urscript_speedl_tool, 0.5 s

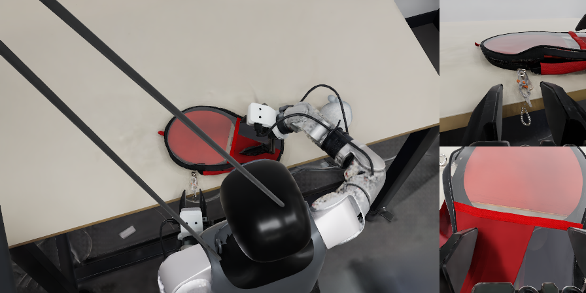R 59 1150 623, -78 63 5, 4 -3 100, 78. L -61 1171 486, -4 5 100, 100 0 4, 31. Camera 1187, 0 89 46, 100 0 0

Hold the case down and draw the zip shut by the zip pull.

speedl(in_tool([0.000, 0.000, 0.000, 0.00, 0.00, 0.01]), a=5) # right
rq_move(13) # right
speedl(in_tool([-0.020, 0.003, 0.019, -0.01, 0.00, 0.00]), a=5) # left
rq_move(155) # left
